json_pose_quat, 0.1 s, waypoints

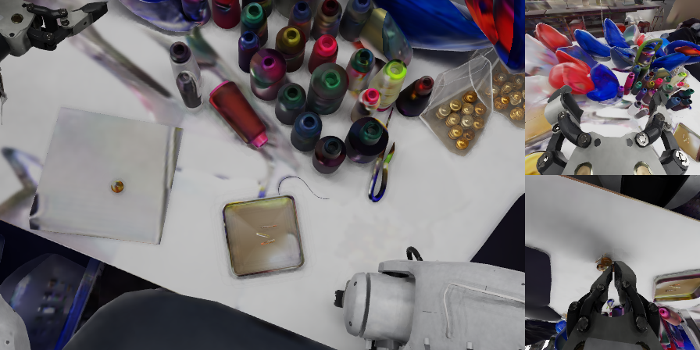R 235 -150 19, 0 0 -100, -22 98 0, 2. L 462 336 321, 93 -28 -25, -28 -96 3, 120. Camera 199 -6 1025, 16 6 -98, 34 -94 0
{"right": {"position": [0.235, -0.150, 0.019], "rotation": [0.001, -0.111, 0.994, 0.002], "gripper": 0.002}, "left": {"position": [0.462, 0.336, 0.321], "rotation": [0.100, 0.784, -0.102, 0.604], "gripper": 0.120}}

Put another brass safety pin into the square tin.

{"right": {"position": [0.237, -0.150, 0.023], "rotation": [0.000, -0.111, 0.994, -0.001], "gripper": 0.000}}
